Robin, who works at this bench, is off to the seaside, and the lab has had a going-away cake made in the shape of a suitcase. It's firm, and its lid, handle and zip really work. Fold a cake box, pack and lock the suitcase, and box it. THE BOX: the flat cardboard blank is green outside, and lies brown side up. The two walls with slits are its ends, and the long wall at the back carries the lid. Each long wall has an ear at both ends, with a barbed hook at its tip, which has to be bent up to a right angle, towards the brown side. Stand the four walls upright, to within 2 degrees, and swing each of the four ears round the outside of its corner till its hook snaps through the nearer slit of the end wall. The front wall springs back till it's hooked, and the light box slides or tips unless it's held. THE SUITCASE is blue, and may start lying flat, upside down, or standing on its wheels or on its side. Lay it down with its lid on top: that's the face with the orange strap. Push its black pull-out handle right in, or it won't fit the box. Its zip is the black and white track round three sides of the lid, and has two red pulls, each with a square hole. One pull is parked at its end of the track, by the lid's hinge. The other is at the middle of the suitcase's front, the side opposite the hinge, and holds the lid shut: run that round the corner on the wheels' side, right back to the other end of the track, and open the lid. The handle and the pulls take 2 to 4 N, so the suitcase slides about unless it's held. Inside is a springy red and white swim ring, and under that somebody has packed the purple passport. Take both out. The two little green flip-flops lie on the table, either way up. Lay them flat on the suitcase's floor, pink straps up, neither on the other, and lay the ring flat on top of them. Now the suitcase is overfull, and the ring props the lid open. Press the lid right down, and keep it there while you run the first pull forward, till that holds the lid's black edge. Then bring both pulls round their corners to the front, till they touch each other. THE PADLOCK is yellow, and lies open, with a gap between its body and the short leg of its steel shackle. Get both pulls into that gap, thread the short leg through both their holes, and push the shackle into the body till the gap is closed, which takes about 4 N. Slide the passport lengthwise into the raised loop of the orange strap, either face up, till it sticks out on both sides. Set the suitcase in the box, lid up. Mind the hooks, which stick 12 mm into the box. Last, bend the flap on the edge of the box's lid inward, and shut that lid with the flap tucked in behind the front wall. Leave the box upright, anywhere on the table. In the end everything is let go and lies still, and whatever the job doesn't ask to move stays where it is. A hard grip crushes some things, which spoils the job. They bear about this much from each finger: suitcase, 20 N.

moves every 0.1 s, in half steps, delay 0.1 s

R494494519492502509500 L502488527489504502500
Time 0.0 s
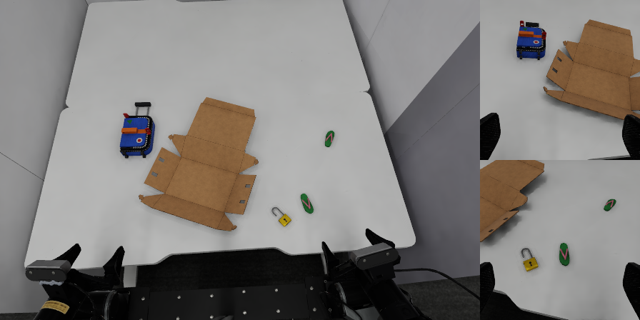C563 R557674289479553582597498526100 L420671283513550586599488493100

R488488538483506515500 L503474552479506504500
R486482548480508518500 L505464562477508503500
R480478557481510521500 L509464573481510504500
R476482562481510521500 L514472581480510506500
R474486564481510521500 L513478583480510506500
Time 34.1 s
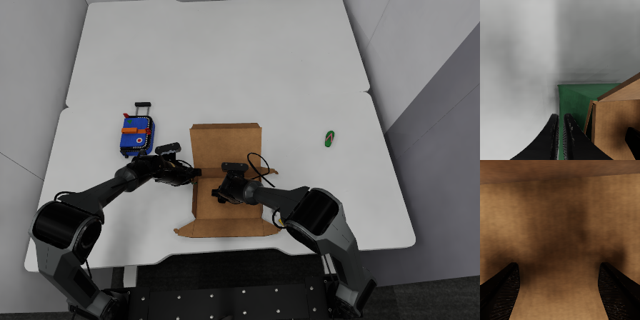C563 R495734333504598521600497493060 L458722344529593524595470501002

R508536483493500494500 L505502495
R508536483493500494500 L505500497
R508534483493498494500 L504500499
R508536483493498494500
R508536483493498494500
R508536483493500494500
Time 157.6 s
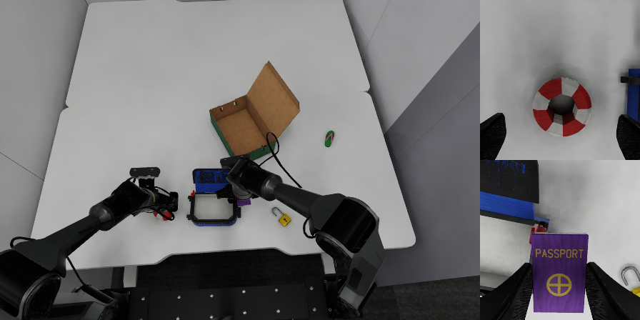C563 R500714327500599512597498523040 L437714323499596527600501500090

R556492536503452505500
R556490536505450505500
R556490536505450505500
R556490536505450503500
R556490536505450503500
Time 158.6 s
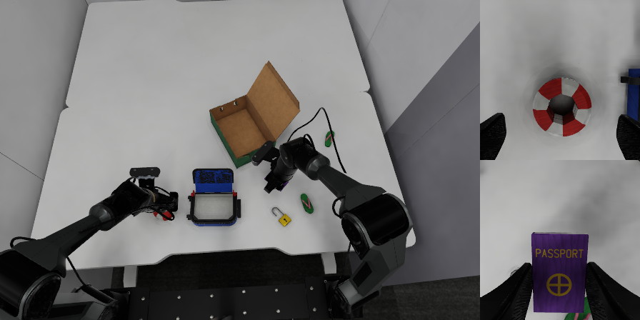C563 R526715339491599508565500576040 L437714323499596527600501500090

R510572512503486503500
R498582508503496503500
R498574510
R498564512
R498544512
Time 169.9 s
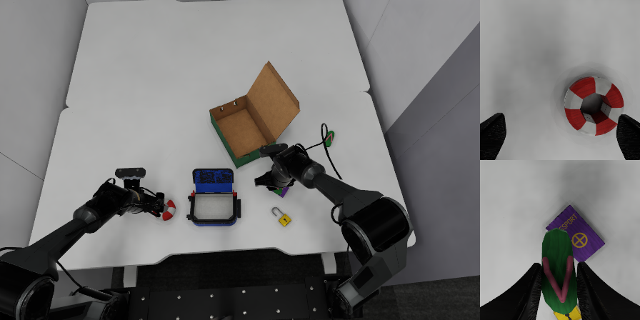C563 R523716337497599512598501519026 L428714322499596527600501499090

R420486499498510500500
R421486496498510498500
R420486491498510498500
R423486488498510498500
R422486483498510498500
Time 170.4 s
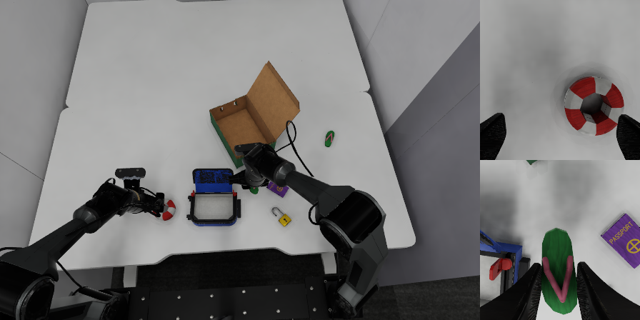C563 R505715336498599512599501514026 L428714322499596527600501499090

R423486479500510498500
R425486476500510498500
R426486472500510498500
R425486468500510500500
R433488467500510500500
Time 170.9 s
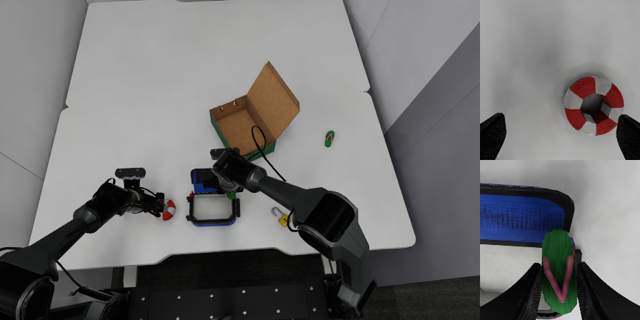C563 R488713331499599513600500508026 L428714322499596527600501499090

R456490478500508498500
R465490480500508498500
R471490482500506498500
R471490482
R475490482500504498500
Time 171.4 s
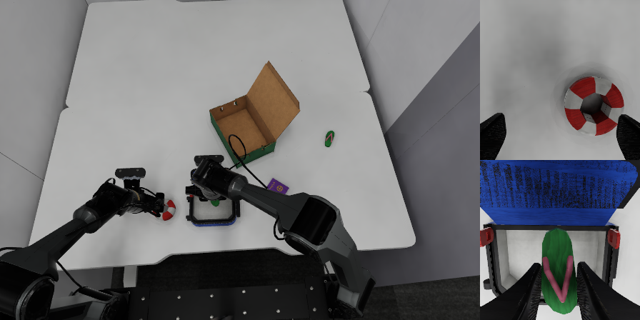C563 R477713326499599513600500504026 L428714322499596527600501499090

R481490486
R486490489500504498500
R488490491
R489490494502504498500
R488490491
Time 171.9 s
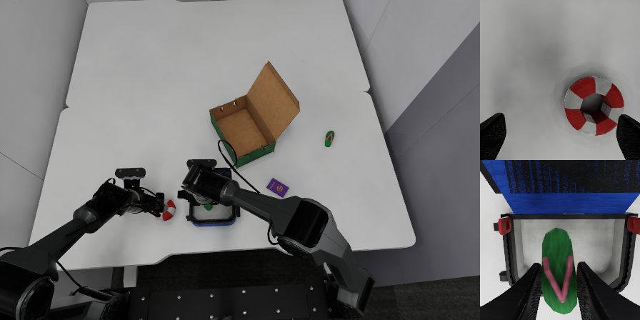C563 R473713323500599513600500502026 L428714322499596527600501499090

R490492492
R495492495
R500492500
R502490502
R502490502
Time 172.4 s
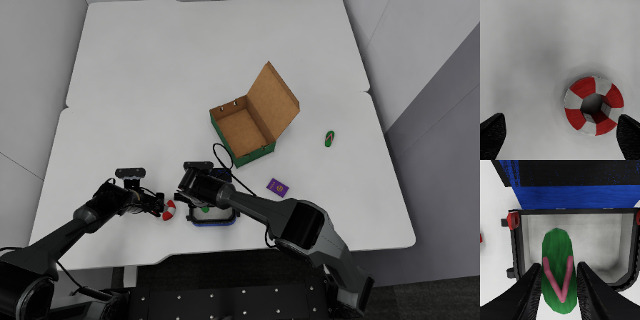C563 R471713322500599514600500501026 L428714322499596527600501499090

R502492500
R502496500
hold
hold
hold
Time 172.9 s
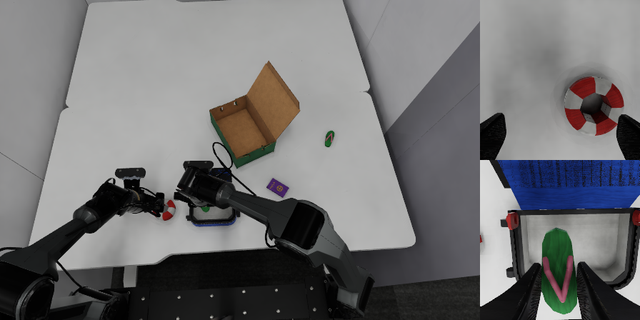C563 R471712322501599514600499501026 L428714322499596527600501499090

R498528500
R496558499500496502500
R494578499
R494586501
R496584501
R497568503
R497554503
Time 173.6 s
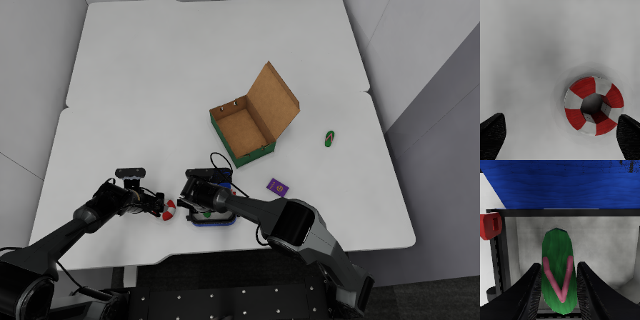C563 R471724322501599513600499502026 L428714322499596527600501499090

R500538502
R500530502
R502520502500500500514
R502514502500500500512
R502510502500500500506
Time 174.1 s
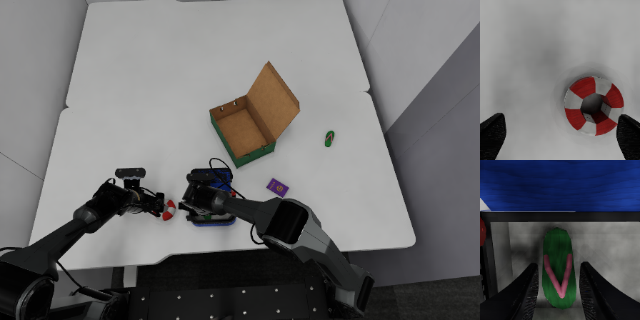C563 R471732322501599514600499502034 L428714322499596527600501499090

R500508502
R502506502
R502506502
R500504502
R500504500
